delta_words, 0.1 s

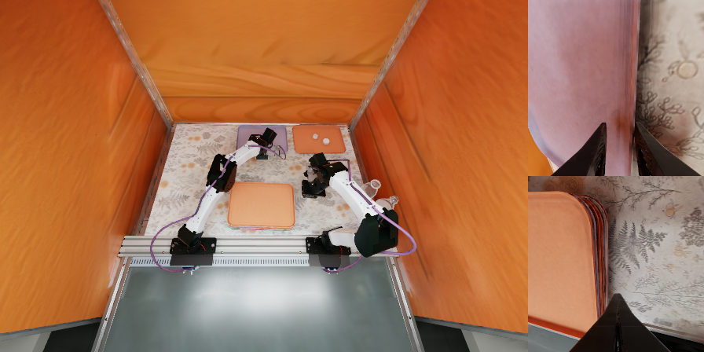R 199 823 376, -28 96 4, 96 28 1, 0. L 5 925 701, 1 85 53, -1 53 -85, 22. Camera 944, 1 86 50, 100 -2 0

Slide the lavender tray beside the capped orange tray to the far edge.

L left 3 up 7 away 5 tipaway 2 ccw 1 tipleft 1 close 1
